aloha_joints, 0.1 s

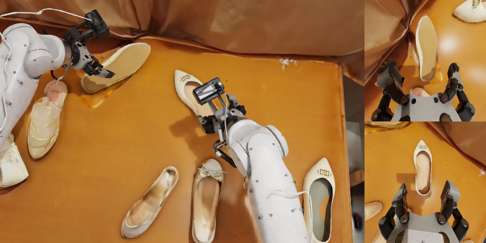R joints -29 -88 31 -53 -55 -17 38, 581 108 111, 44 60 -67, 86 -50 12, 91. L joints 59 -55 -92 -69 62 -38 -53, 553 465 113, 61 -15 -78, -40 -91 -13, 115. Camera 225 -7 911, 32 20 -92, 52 -85 0
[1.034, -0.952, -1.607, -1.202, 1.079, -0.668, -0.931, 0.96, -0.510, -1.529, 0.538, -0.923, -0.961, -0.304, 0.664, 0.76]

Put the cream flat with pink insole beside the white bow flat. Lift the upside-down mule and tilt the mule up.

[1.031, -0.958, -1.591, -1.170, 1.113, -0.672, -0.888, 0.96, -0.506, -1.549, 0.530, -0.872, -0.971, -0.311, 0.630, 0.77]
